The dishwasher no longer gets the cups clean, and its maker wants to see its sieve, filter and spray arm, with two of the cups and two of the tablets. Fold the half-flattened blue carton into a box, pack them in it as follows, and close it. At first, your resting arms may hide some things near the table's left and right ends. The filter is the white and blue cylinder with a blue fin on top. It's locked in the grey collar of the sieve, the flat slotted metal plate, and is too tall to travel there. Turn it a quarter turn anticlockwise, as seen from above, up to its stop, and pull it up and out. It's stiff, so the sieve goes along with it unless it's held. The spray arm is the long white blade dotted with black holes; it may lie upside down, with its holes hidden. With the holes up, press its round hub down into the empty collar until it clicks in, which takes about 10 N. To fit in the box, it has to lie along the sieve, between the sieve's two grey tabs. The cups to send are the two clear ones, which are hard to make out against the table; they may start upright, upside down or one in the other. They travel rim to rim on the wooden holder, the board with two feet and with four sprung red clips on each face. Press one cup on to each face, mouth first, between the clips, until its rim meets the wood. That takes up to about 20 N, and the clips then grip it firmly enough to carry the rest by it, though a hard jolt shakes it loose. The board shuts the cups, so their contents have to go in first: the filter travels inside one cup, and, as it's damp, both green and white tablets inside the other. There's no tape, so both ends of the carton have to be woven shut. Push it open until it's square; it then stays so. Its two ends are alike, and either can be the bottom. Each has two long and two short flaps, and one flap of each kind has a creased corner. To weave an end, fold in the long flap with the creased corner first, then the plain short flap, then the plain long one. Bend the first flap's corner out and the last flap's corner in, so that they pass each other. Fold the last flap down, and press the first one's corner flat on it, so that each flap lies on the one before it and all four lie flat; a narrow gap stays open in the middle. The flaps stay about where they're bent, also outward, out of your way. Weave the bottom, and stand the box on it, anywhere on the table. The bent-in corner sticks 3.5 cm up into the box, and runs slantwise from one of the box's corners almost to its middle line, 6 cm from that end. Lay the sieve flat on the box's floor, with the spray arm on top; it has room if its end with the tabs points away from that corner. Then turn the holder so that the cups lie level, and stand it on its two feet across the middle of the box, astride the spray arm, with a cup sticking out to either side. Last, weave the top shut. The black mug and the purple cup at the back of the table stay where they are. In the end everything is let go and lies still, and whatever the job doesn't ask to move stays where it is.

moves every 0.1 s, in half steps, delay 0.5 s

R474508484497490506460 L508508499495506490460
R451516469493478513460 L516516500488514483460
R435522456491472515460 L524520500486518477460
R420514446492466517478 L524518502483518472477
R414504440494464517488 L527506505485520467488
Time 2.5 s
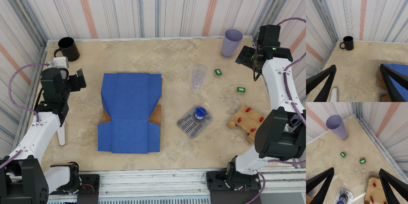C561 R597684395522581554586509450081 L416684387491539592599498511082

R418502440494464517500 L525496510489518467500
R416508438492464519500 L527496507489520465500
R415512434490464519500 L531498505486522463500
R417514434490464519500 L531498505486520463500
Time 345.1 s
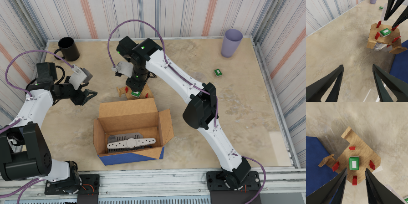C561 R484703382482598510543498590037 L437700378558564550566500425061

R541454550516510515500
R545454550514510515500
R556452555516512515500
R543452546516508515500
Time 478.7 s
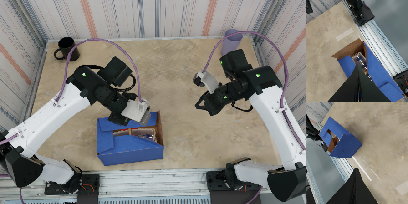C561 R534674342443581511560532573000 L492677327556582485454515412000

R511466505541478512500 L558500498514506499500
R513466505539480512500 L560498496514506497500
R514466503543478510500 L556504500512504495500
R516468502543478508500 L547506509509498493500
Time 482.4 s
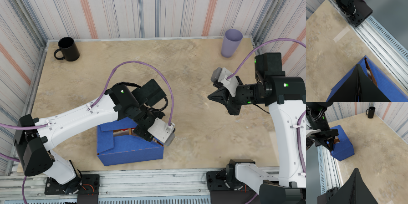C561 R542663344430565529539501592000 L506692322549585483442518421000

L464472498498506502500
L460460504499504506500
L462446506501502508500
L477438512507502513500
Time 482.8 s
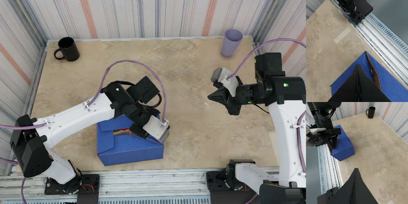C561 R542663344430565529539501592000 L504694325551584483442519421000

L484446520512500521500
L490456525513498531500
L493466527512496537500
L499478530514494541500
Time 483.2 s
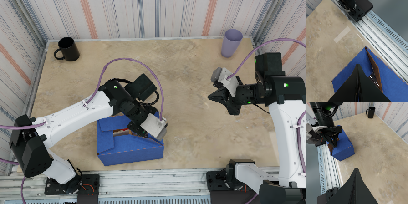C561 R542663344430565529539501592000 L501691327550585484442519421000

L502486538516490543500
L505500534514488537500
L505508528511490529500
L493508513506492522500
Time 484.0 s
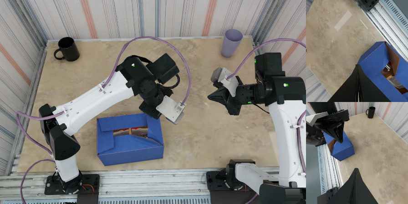C561 R542663344430565529539501592000 L511681340531595503441521422000

L502508500
L500510498
L502516498498500502500
L500520496
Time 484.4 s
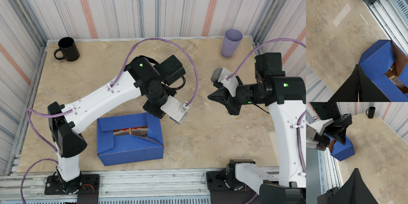C561 R542663344430565529539501592000 L511683341528596504442520421000

L498518496
L498514496
L498506496
hold
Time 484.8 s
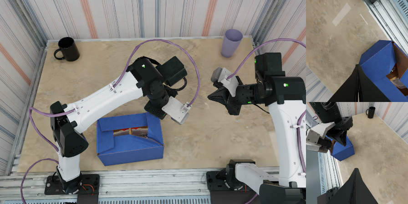C561 R542663344430565529539501592000 L512684341527596504442520421000

L498496498
L496496496
L496498496
L496498496
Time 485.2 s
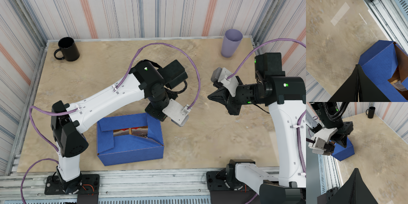C561 R542663344430565529539501592000 L512687341526596503442518421000

L496496498
L496494498
L496494498
L496496498
L496496498
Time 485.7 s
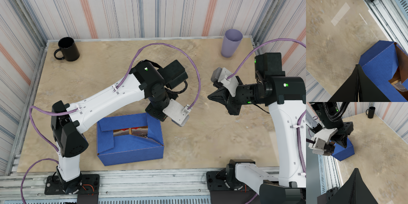C561 R542663344430565529539501592000 L512687341526596503442518421000

L496496498
L484498500
L474502501502500498500
L454508499
L446508501503502494500
L451510509505502493500
L465510511505504491500
L479524512505506489500
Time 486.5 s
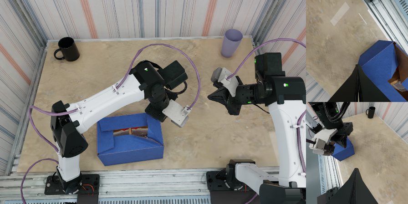C561 R542663344430565529539501592000 L510689339525597502441517421000

L483536516505508489500
L489542515505508489500
L494544517505506491500
L493534511504506496500
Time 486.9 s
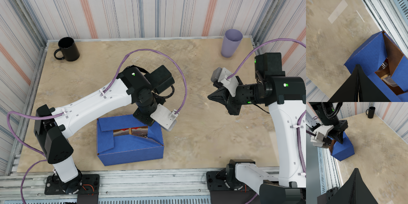C561 R542663344430565529539501592000 L499692338524597503443516419000

L490524505500504500500
L494512505
L492510505
L484496500496504504500
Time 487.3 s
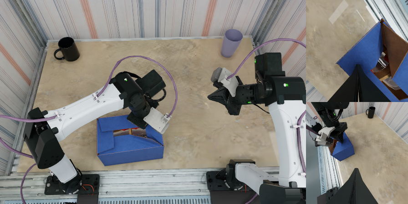C561 R542663344430565529539501592000 L496698338526597503443518420000

L475482494493504507500
L475468488492504505500
L476454482490504503500
L487442465486508499500
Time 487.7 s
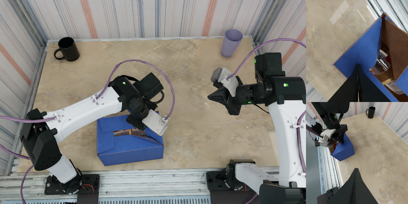C561 R542663344430565529539501592000 L496699338527596504442519420000

L493436446480508498500
L497436426474510497500
L497438410469510495500
L504454401467510493500
L511468404469508489500
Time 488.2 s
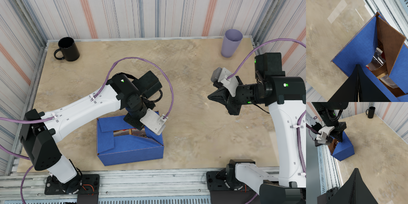C561 R542663344430565529539501592000 L493695337524597501442515420000

L511478429473506491500
L509492445477504492500
L505504453481502496500
L508516459486502497500
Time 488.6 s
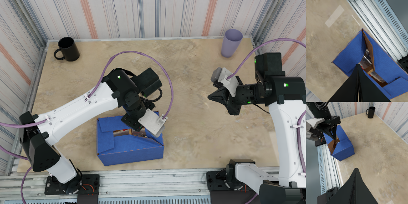C561 R542663344430565529539501592000 L493687327526596491439509422000

L515518468490500497500
L518516482493500495500
L519514490495500492500
L515512490495500494500
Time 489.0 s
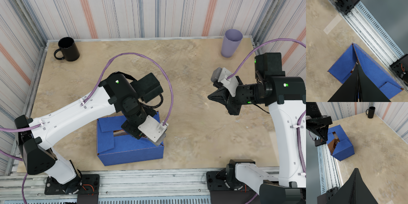C561 R542663344430565529539501592000 L495685319529594483437505423000

L513512489495500494500
L513512489495500494500
L511512489493500495500
L511506491495500494500
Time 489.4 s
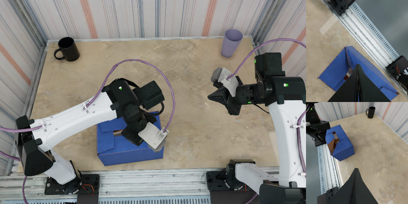C561 R542663344430565529539501592000 L495689315526594480436502423000

L513500493495500494500
L511496493495502494500
L511496493495502494500
L511496493495502494500
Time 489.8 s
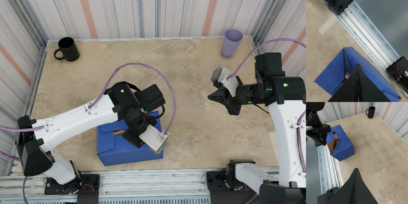C561 R542663344430565529539501592000 L495692315526594480437500423000

L511496493495502494500
L510496495495502494500
L508498495
L506498497
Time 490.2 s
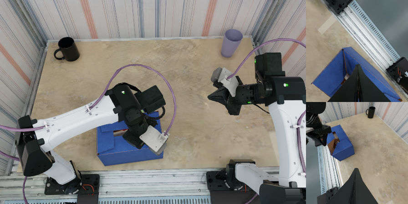C561 R542663344430565529539501592000 L495692314526594479437500422000

hold
hold
hold
hold
L506504516502498500500
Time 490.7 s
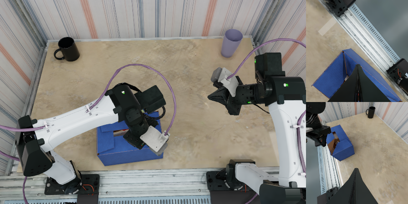C561 R542663344430565529539501592000 L496692313528593477437500423000

L511508529
L514510541500496500500
L517510551
L522512558
L524514558
L523524552504504498500
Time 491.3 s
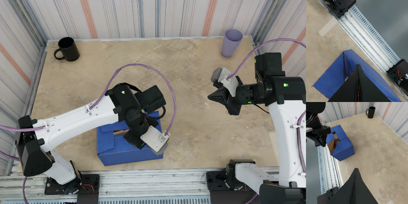C561 R542663344430565529539501592000 L496692313529593477437501423000

L521532548504504498500
L520538542506504497500
L518546538506502497500
L507540525502502500500
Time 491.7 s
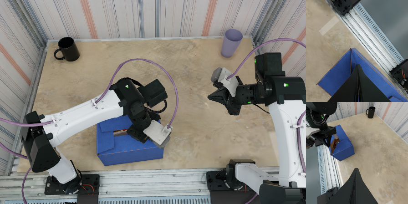C561 R542663344430565529539501592000 L499693321529593477439500421000

L493536513499502506500
L491530509499502506500
L491528511499500508500
L491528509499500508500
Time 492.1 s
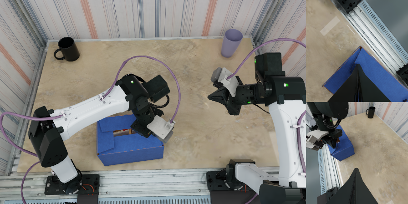C561 R542663344430565529539501592000 L502697326531593479438503422000

L491526509499500508500
L483514510497500510500
L475502509495500513500
L471486511495500513500
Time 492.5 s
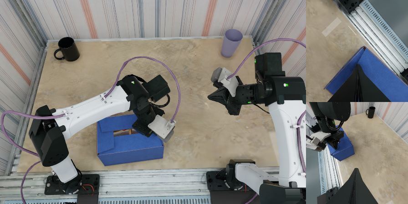C561 R542663344430565529539501592000 L502698326532592479438503422000

L471470513497500510500
L475458514499502506500
L479456516500502504500
L481472508499502506500
L482488502497502508500
L481502496495502511500
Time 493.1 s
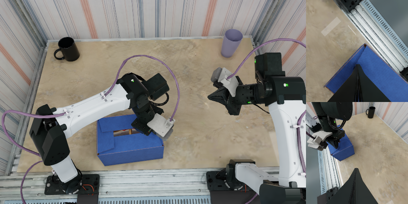C561 R542663344430565529539501592000 L501695328531593479438503421000

L484504498495502511500
L486502499497500508500
L488500499497500508500
L490500501499500506500
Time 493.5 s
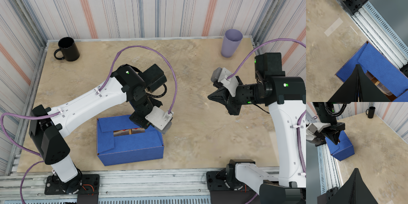C561 R542663344430565529539501592000 L501690330533592480438506422000

L492500501
L492502501
L496502502
L498502502
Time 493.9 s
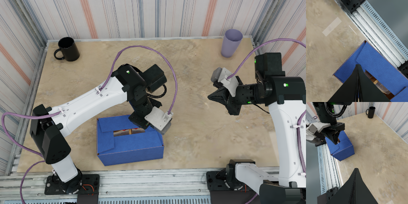C561 R542663344430565529539501592000 L500690329531593479438503422000

hold
hold
hold
hold
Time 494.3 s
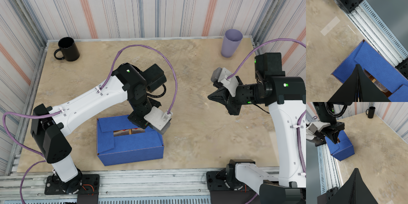C561 R542663344430565529539501592000 L499690329529593478437501422000

R502498496500500500540 L498488502502500498540
R505496491498500502540 L494476503504500496540
R509492489498500502540 L488462505505500493540
R511488491498500502540 L484450506507500491540
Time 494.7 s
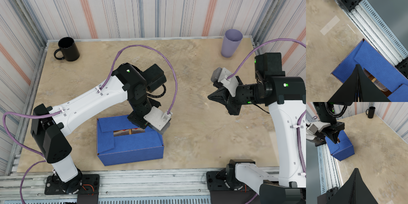C561 R542663344430565529539501592000 L498690330529593478437501422000

R507486491500498502540 L484444504509500489540
R503488492500496504524 L484442500509502489524
R501488490500496504509 L486444497509502489509
R499490492500496504500 L487454493507502489500
